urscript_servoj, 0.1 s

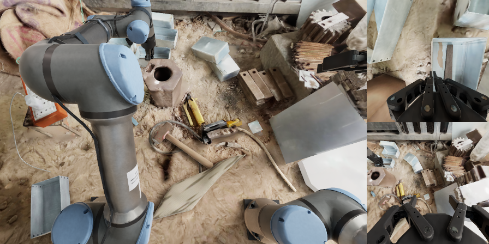R joints -73 -53 -113 -75 82 15, 372 -365 429, 49 1 -87, 0 -100 -1, 87. L joints -89 -135 -69 -70 92 -87, 742 189 44, -7 2 -100, 100 -6 -7, 4. Camera 85 9 754, 40 0 -92, 1 -100 0
servoj([-1.2663, -0.9234, -1.9781, -1.3135, 1.4332, 0.2538]) # right
rq_move(0) # right
servoj([-1.5566, -2.3634, -1.2072, -1.2190, 1.5979, -1.5122]) # left
rq_move(244) # left

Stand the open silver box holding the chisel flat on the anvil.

servoj([-1.5502, -2.3086, -1.2749, -1.1339, 1.5803, -1.5048]) # left
rq_move(255) # left
